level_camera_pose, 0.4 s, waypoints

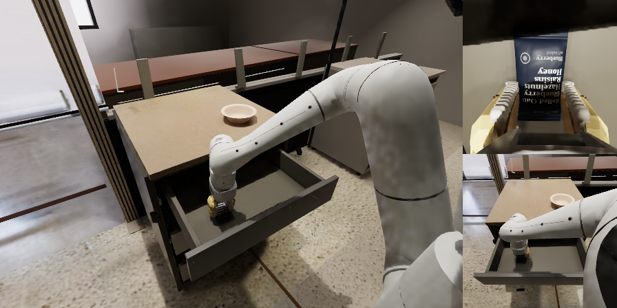R -37 610 525, -5 99 9, 89 0 45, 55. Camera 419, 0 57 82, 100 0 0
R491652381495599509589500545055

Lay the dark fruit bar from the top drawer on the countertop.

R493642379495599509589500545014
